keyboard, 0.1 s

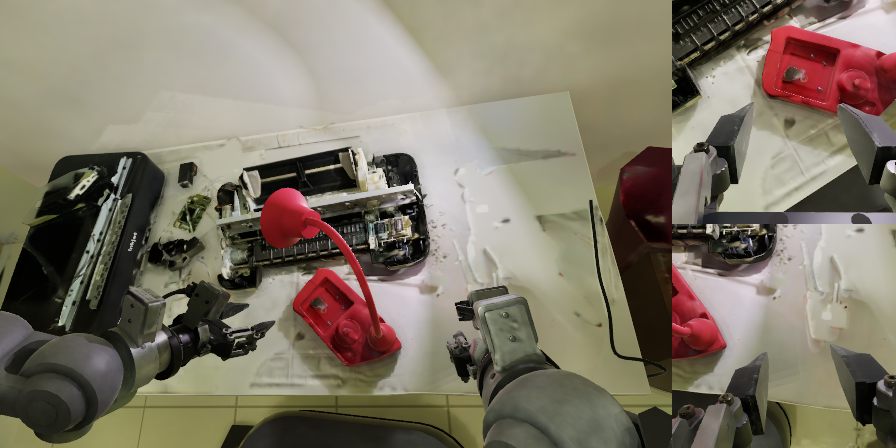R 44 637 118, -9 90 43, 98 -1 21, 44. L -291 670 164, 32 85 42, 84 -6 -53, 57. Camera 857, -21 89 41, 97 23 0

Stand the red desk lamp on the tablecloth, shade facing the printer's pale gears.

R> d1 L> d11 s2 e1 x1
